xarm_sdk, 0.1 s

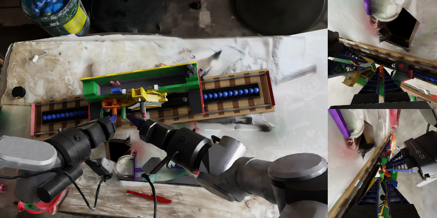R 336 26 67, 41 86 -32, -7 38 92, 19. L 339 79 61, 54 -28 -79, -11 91 -40, 11. Camera 142 -205 855, 26 17 -95, 3 -99 -17
right.set_servo_cartesian([335.6, 25.7, 66.5, 109.1, 12.3, 158.8])
right.set_gripper_position(155)
left.set_servo_cartesian([338.8, 78.9, 61.0, -153.3, 27.5, -160.1])
left.set_gripper_position(91)

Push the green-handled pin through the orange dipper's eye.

right.set_servo_cartesian([324.0, 7.5, 72.5, 109.1, 11.8, 158.8])
right.set_gripper_position(148)
left.set_servo_cartesian([338.8, 78.7, 61.1, -153.3, 27.5, -160.1])
left.set_gripper_position(0)
